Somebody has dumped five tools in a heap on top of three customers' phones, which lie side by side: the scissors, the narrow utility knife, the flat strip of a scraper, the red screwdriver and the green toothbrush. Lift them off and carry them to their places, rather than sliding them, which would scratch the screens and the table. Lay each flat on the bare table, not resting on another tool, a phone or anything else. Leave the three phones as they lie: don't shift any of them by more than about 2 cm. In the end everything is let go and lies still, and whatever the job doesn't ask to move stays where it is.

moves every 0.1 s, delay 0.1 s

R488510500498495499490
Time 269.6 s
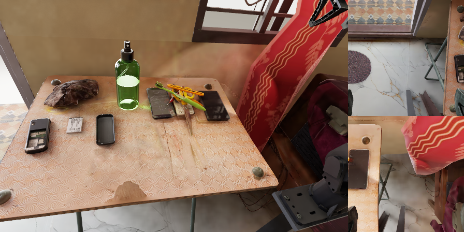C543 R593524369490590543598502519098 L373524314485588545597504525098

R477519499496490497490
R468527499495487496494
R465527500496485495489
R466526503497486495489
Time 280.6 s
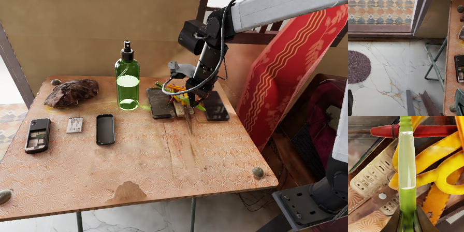C543 R525593367494600502550501587012 L373524314485588545597504525098

R502496497
R502490497
R502475497
R501460498
R503448492500498500490
R504442486501497501490
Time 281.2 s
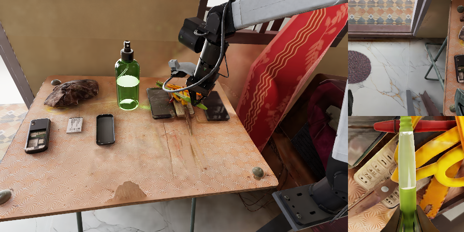C543 R526590366496600501550502587012 L373524314485588545597504525098

R511455471500493500490
R515470460500490498490
R518485456499489497490
R521494454499488496490
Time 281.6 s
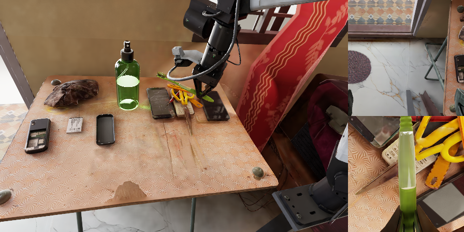C543 R528579358496600501545501589012 L373524314485588545597504525098

R520496458500488497490
R518494461501488499490
R515493463502488500490
R514494463502488500490
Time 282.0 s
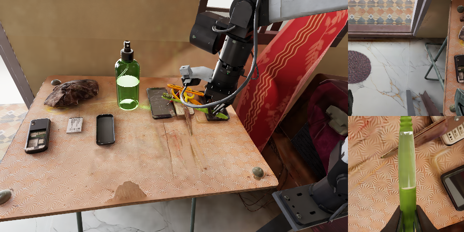C543 R534581343501600496534503594012 L373524314485588545597504525098

R513495464502488500490
R514497464502488499490
R514499464503488499490
R514500465503488499490
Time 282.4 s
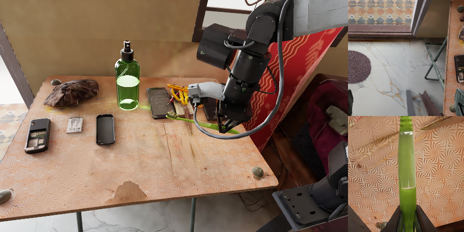C543 R539582329504600496522503598012 L373524314485588545597504525098

R513510470502490500490
R510517477502493501490
R507519485502496501490
R500518493503498502490
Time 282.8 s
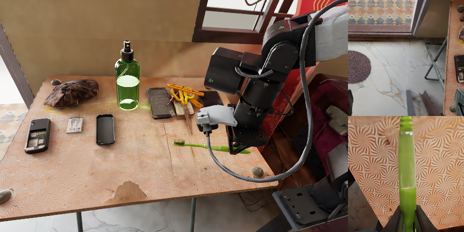C543 R544587318508600495510504599012 L373524314485588545597504525098

R494515500503500504490
R493514503503501504490
R495513503503501503490
R496512503502500502490
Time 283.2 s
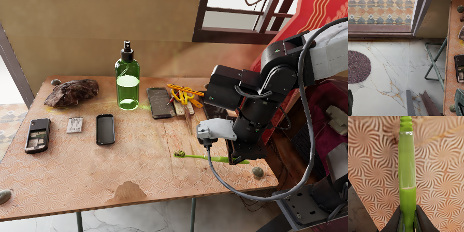C543 R545593316507600496509503600012 L373524314485588545597504525098

R496509503
R496507503
R497507503
R498507503
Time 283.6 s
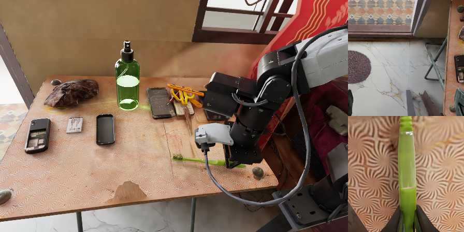C543 R544597316505600497509503600012 L373524314485588545597504525098

R499505502
R498503502
R498502502
R499502502
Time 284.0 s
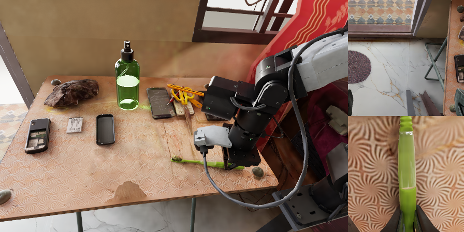C543 R544599316505600497509503600012 L373524314485588545597504525098

hold
hold
hold
hold
R502501501
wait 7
R501501501501500500517
R501501501501500500517
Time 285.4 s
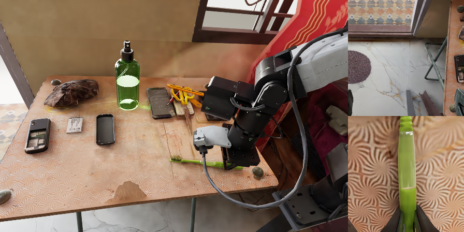C543 R544599316505600497509502600013 L373524314485588545597504525098

R501500501501500500514
R501500503
R502500503
R502500503
R502493502
R501486502
R500462505
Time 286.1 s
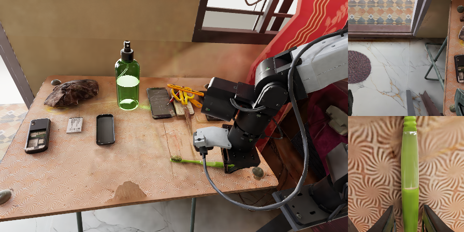C543 R544599316505600497508502600027 L373524314485588545597504525098

R499439507
R493437520500501504500
R495450530500500504500
R503469536498500501500
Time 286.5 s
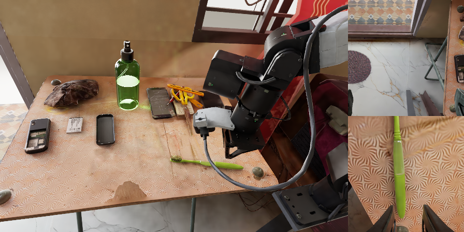C543 R541586320502600500509499600027 L373524314485588545597504525098

R504482523497497499500
R498487526498496501500
R495489531498495503500
R492489541499497505500
